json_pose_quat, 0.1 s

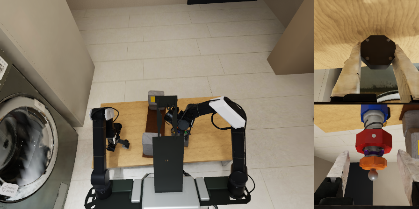R 290 -97 543, 52 -13 -84, 19 98 -4, 59. L 250 362 299, 4 26 -97, -99 17 0, 40. Camera -189 39 1439, 56 1 -83, -3 -100 -3
{"right": {"position": [0.290, -0.097, 0.543], "rotation": [0.275, 0.088, 0.956, -0.044], "gripper": 0.059}, "left": {"position": [0.250, 0.362, 0.299], "rotation": [0.100, -0.639, 0.758, 0.085], "gripper": 0.040}}

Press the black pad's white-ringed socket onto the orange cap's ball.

{"right": {"gripper": 0.060}, "left": {"position": [0.250, 0.361, 0.313], "rotation": [0.101, -0.639, 0.758, 0.084], "gripper": 0.000}}
